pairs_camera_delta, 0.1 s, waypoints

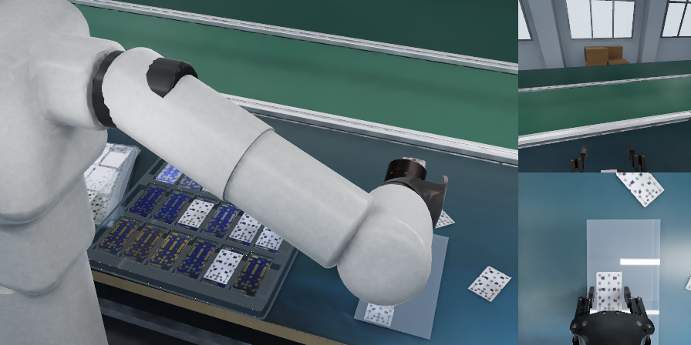R 238 169 1122, 12 55 83, 94 21 -28, 51. L -358 -248 1412, 46 -27 85, 88 28 -38, 71. Camera 830, 0 -80 -60

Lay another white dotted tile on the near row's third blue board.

R: position x=+0 y=+2 z=+1 rotation rx=-0.1 ry=-0.1 rz=+0.1 grip=-13
